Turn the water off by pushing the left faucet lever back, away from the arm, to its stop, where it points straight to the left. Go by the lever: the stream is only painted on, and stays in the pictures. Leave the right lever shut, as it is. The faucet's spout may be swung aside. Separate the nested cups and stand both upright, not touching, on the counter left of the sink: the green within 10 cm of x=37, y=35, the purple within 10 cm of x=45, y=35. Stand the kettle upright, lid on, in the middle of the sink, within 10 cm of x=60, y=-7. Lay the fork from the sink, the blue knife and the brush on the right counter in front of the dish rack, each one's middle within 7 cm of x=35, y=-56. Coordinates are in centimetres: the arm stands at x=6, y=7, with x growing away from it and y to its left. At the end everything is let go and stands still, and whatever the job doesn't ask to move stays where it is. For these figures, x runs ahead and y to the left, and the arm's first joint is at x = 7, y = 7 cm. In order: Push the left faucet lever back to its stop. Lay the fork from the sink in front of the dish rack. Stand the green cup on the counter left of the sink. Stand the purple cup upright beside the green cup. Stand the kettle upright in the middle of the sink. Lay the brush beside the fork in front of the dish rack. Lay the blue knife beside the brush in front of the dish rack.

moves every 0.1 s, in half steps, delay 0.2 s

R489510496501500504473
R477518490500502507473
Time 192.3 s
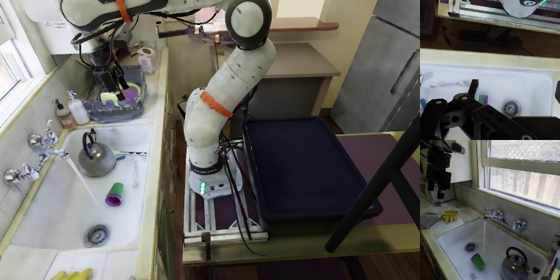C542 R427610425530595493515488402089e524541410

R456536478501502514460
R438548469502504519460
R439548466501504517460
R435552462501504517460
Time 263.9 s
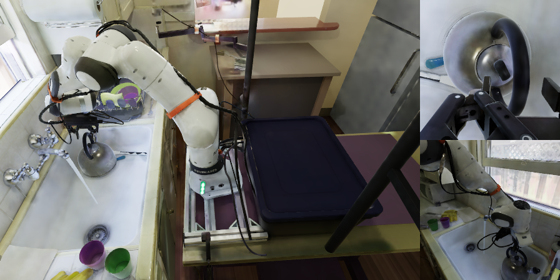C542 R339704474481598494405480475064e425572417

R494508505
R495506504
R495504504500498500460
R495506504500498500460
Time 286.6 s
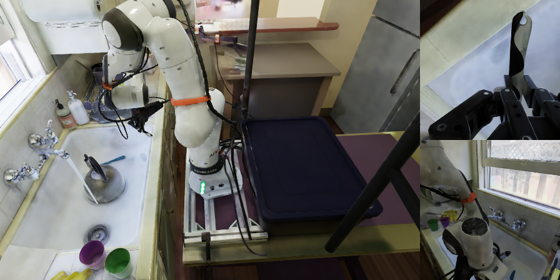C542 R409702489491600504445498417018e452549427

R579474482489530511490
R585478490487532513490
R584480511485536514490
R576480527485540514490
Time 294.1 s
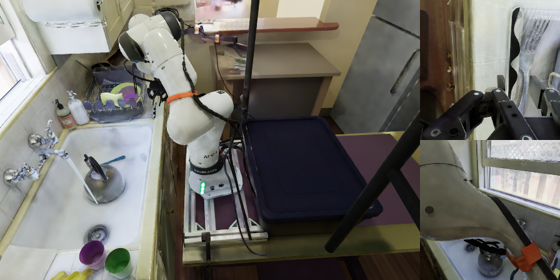C542 R417701550470595496406470486035e449570457

R521436406505444494500
R519440407505442494500
R513446409508442494500
R508450408508442494500
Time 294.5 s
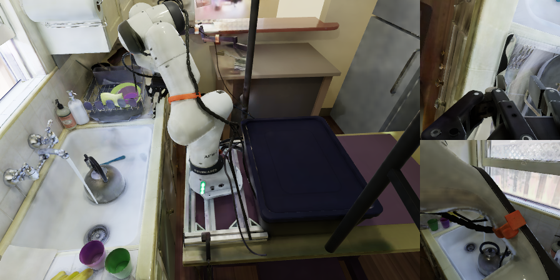C542 R418692541473596492412472463035e453561450

R497458407510442493500
R487462411511442494500
R475472411512444493500
R467484412514444495500
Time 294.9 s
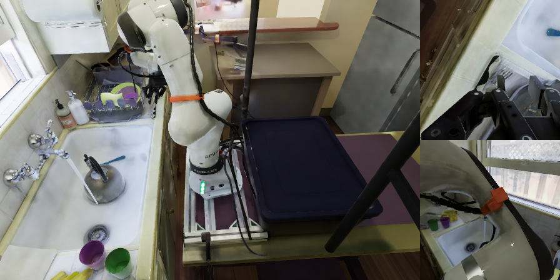C542 R417686530477597488425474439035e456554444

R458496416515444493500
R451504419516446495500
R465504441516458495500
R463508445516460495500
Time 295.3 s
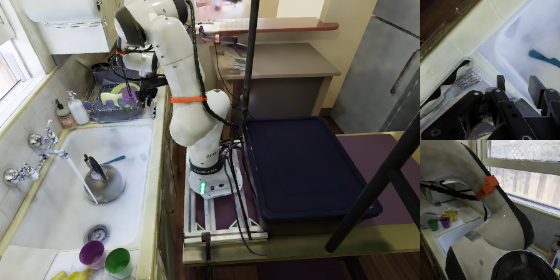C542 R410685518482597486444478420035e456551438

R460512448516460495500
R463512455514464495500
R456520453515462496500
R450528455516460495500
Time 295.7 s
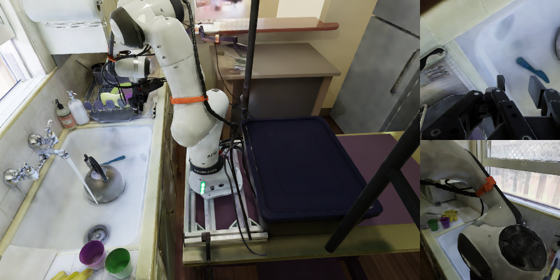C542 R402688509485598487460482410035e454550435

R456532463516462495500
R453544465515460493500
R451554469515460493500
R453554475515462493500
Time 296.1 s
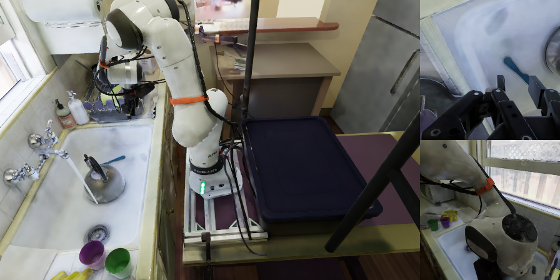C542 R393691501488599488476486404035e451551433

R448560482515462493500
R443566485516460495500
R441566489516460495500
R440574491516460495500
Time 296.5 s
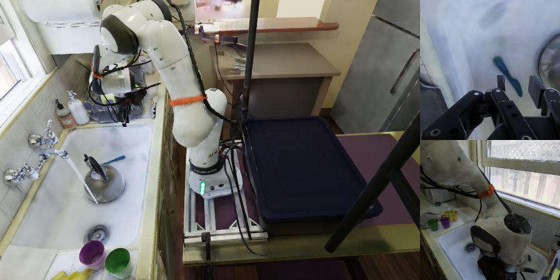C542 R386698495491599490492489401035e446555433

R440578493515460493500
R438582495515460493500
R452562504514470495500
R451564505515470496500
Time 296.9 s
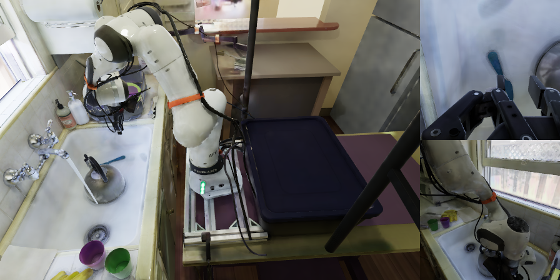C542 R378708490494600492510493401035e439561433

R448566505515468496500
R442574499515464496500
R451562502513470497500
R451568502513470497500
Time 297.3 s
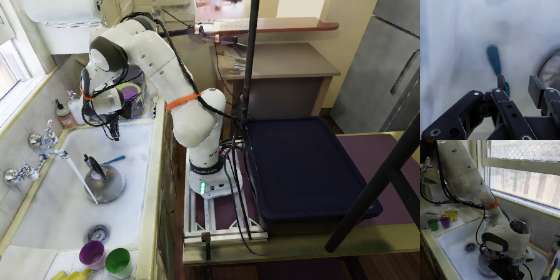C542 R372717488497600495523495403035e433569434

R451574502513470497500
R447582503514468499500
R455568504513474500500
R462572506512478499500
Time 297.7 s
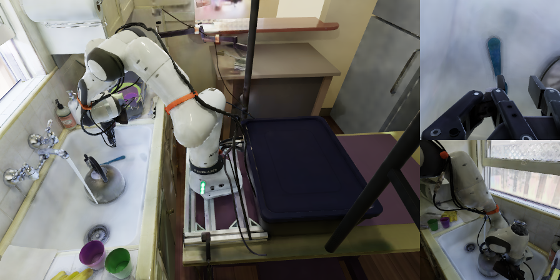C542 R366726486498600497535497406035e427577435

R469568512512482499500
R471566512510484500500
R474560512510484500500
R476552511510486500500
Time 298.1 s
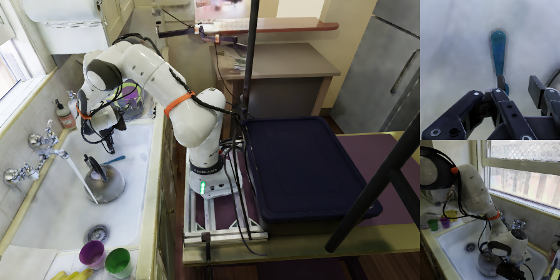C542 R362736485499600498542499409035e423586436

R479542511510488500500
R481534512508490501500
R484530512508492501500e492530506
R486526511508492501500
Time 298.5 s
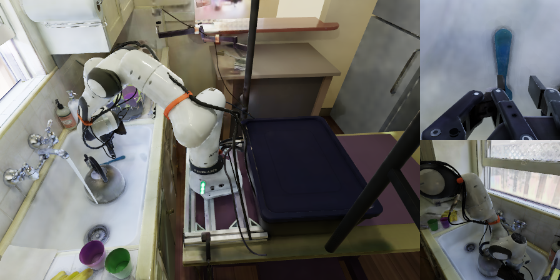C542 R361743485500600499544499410035e421592436

R487524513508492501500
R487524513507496502500
R489522511507496502500
R489518511507496502500
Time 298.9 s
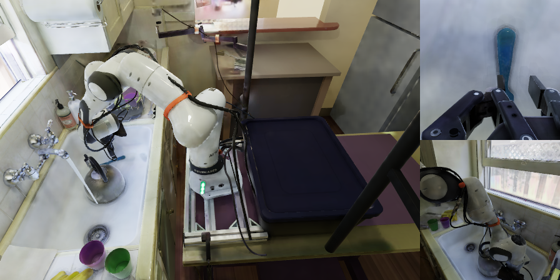C542 R360747485500600500546500411035e420595437

R489512511507496502500
R489508511507496502500
R490504510507496502500
R490504510507496502500
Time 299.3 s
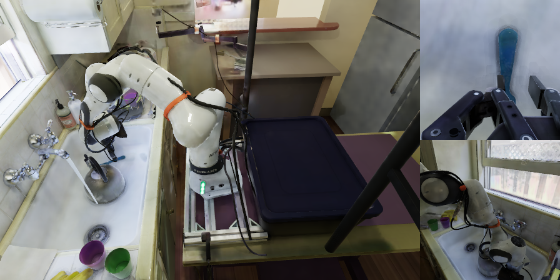C542 R360749485500600500546500411035e420597437

R492504509507496502500
R492504509506496501500
R492504509506496501500
R492504509506496501500
R492504509506496501500
R493504508506496501500
R493504508
R496504505
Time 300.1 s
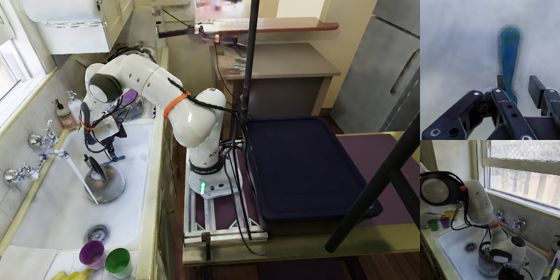C542 R359749486500600500547501412035e420597437

R496502505
R498502504
R497500502
R497500502
R497500502
R497500502
R497500502
hold
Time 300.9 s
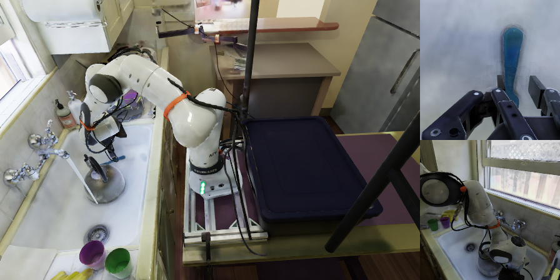C542 R359749486499600501548501412035e420598438

hold
hold
hold
hold
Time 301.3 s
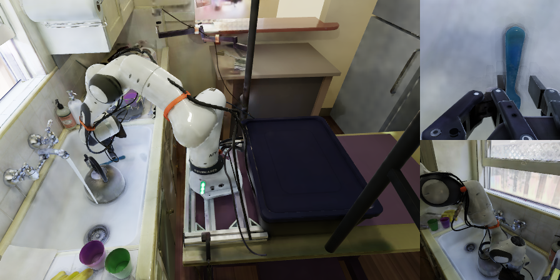C542 R359749486499600502548502412035e420598438

hold
R501512502
R501522502
R502530503
R500530503
R498528504
R495524504
